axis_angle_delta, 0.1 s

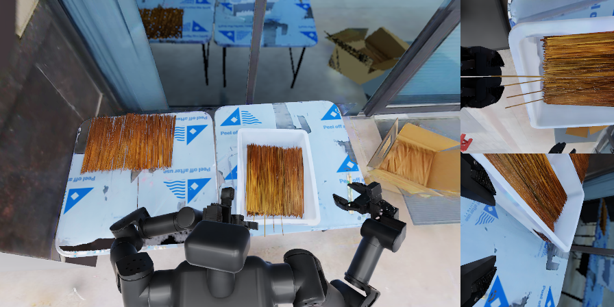R 377 -544 181, 70 40 -59, 49 -87 1, 82. L 217 -128 200, 2 -62 -79, -13 -78 61, 2. Camera -2 -14 1288, 47 -3 -88, -5 -100 1

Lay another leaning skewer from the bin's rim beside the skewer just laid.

left position: 0.0 0.0 0.0; rotation: 0.94 -0.31 -0.16 0.1; gripper: 0.0
